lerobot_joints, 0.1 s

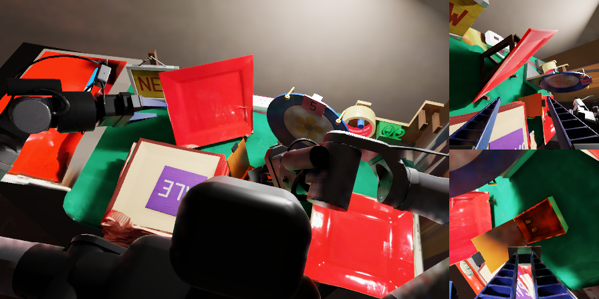R joints -101 -74 61 -132 -91 67 50, 346 -40 127, 41 34 -85, -66 -53 -53, 20. L joints 3 83 31 -112 127 53 65, 420 251 207, 62 -68 -39, -12 -57 81, 71. Camera -76 -40 843, 55 13 -83, 24 -97 0
{"right_j1.pos": -101.1, "right_j2.pos": -74.0, "right_j3.pos": 61.1, "right_j4.pos": -131.8, "right_j5.pos": -91.3, "right_j6.pos": 66.8, "right_j7.pos": 50.0, "right_grip.pos": 19, "left_j1.pos": 3.4, "left_j2.pos": 82.9, "left_j3.pos": 30.7, "left_j4.pos": -112.0, "left_j5.pos": 126.7, "left_j6.pos": 52.6, "left_j7.pos": 65.3, "left_grip.pos": 68}

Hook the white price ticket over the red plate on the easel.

{"right_j1.pos": -96.6, "right_j2.pos": -76.7, "right_j3.pos": 57.1, "right_j4.pos": -134.4, "right_j5.pos": -90.2, "right_j6.pos": 63.5, "right_j7.pos": 40.9, "right_grip.pos": 0, "left_j1.pos": -2.2, "left_j2.pos": 79.8, "left_j3.pos": 26.0, "left_j4.pos": -110.5, "left_j5.pos": 130.3, "left_j6.pos": 56.2, "left_j7.pos": 75.5, "left_grip.pos": 70}
